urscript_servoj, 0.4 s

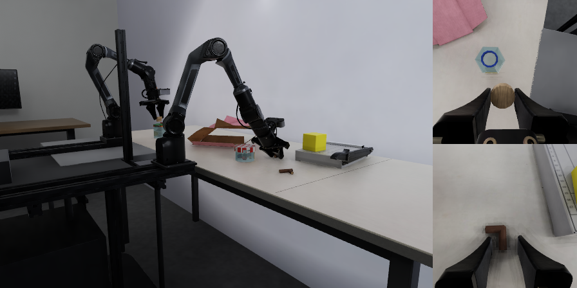R joints -19 114 -44 -56 -21 33, 400 -392 14, 64 7 -76, 11 -99 0, 36. L joints -6 69 -38 -24 60 86, 185 199 139, 5 -34 -94, -99 -15 0, 33. Camera -471 -1174 271, 58 79 -18, 80 -60 -1
servoj([-0.3243, 1.9857, -0.7751, -0.9728, -0.3676, 0.5807]) # right
rq_move(162) # right
servoj([-0.0978, 1.2080, -0.6707, -0.4126, 1.0466, 1.5050]) # left
rq_move(170) # left

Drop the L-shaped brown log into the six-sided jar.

servoj([-0.3180, 1.9885, -0.7777, -0.9734, -0.3656, 0.5832]) # right
rq_move(164) # right
rq_move(255) # left
